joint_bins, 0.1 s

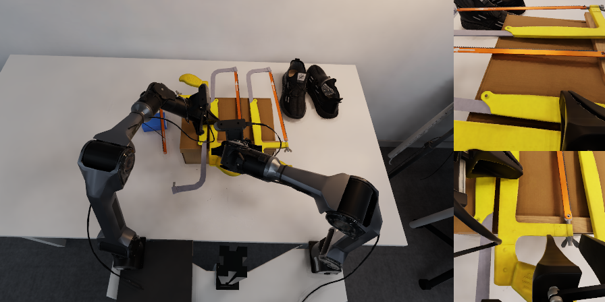R joints 63 96 -77 -36 64 71, 285 -24 168, 55 -7 -83, 3 -99 11, 36. L joints -16 110 -84 -54 60 97, 393 47 149, 9 -74 -66, -99 -12 0, 0. Camera -105 16 886, 46 -1 -89, 2 -100 2

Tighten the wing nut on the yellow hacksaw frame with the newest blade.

128 128 128 128 128 128 92 128 128 128 128 128 128 0
